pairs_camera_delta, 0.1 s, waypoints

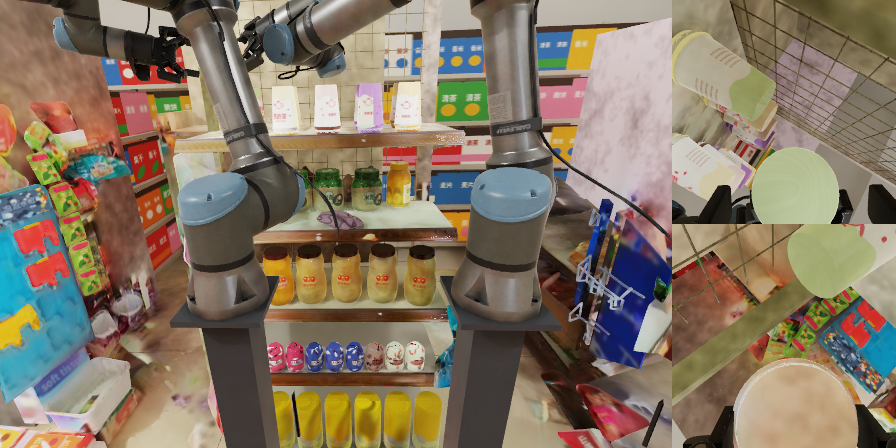R -277 -460 948, -83 20 51, 3 94 -33, 76. L -376 -456 958, 93 2 37, -5 -98 18, 88. Camera 112, -3 -93 -36

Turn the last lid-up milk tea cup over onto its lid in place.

R: position x=+0 y=+0 z=+0 rotation rx=-0.2 ry=-0.1 rz=+0.8 grip=-40 | L: position x=+26 y=+0 z=-1 rotation rx=+0.0 ry=-0.1 rz=+0.2 grip=-14
